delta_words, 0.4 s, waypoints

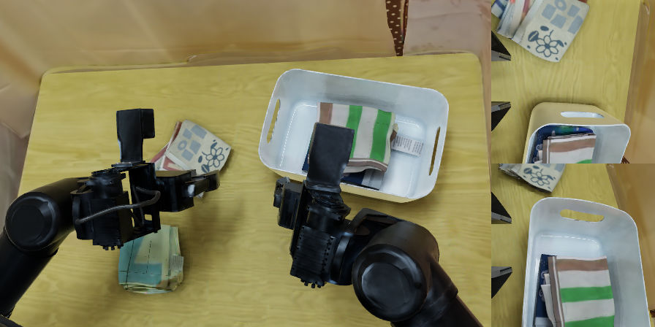R -52 694 158, -15 87 48, 95 26 -18, 45. L -220 701 187, 34 86 39, 94 -30 -15, 43. Camera 860, -19 94 28, 98 20 0

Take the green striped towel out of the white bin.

R right 116 down 4 away 69 tipaway 1 cw 4 tipright 1 close 1 L right 137 up 1 away 79 tipaway 1 cw 4 tipright 1 open 1
